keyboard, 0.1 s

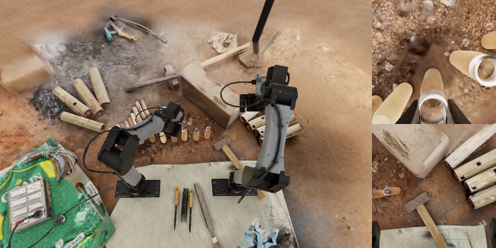R 272 662 430, 1 89 45, 100 0 -2, 98. L -71 920 446, 13 95 28, 90 0 -43, 24. Camera 1064, 0 89 46, 100 0 0

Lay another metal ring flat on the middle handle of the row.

L> f1 x7
